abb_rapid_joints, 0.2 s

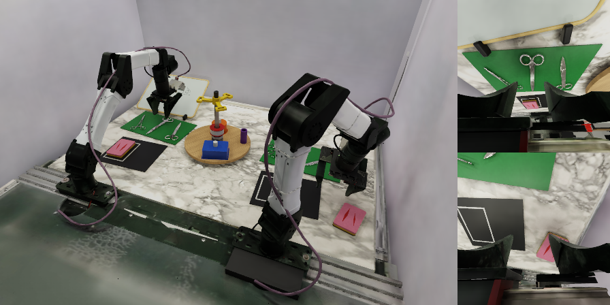R joints -33 89 53 -39 -20 -35, 258 -428 59, 39 16 -91, 9 -99 -13, 87. L joints 0 143 133 -76 0 9, 468 315 57, 7 0 -100, -15 -99 -1, 65. Camera -473 -370 673, 75 29 -59, 37 -93 0
T_ROB_R: MoveAbsJ [-33.5,89.5,53.2,-39.0,-20.3,-34.6], vmax, fine, tool0;
T_ROB_R: g_MoveTo 86.5;
T_ROB_L: MoveAbsJ [-0.1,143.2,133.5,-75.5,-0.1,9.4], vmax, fine, tool0;
T_ROB_L: g_MoveTo 65.2;

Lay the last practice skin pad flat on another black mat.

T_ROB_R: MoveAbsJ [-38.7,83.7,52.3,-39.7,-16.5,-32.1], vmax, fine, tool0;
T_ROB_R: g_MoveTo 87.6;
T_ROB_L: MoveAbsJ [0.0,142.7,133.2,-75.5,0.6,9.7], vmax, fine, tool0;
T_ROB_L: g_MoveTo 65.9;
